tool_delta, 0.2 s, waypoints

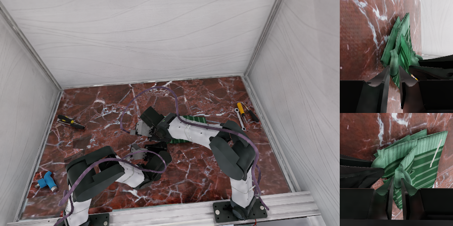R -28 786 424, -17 90 40, 10 -39 92, 12. L -45 818 397, -4 34 94, 22 -91 34, 12. Camera 854, -1 82 57, 100 1 0

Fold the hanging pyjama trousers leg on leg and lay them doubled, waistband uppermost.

R499500500500501501513 L500500500500501502513
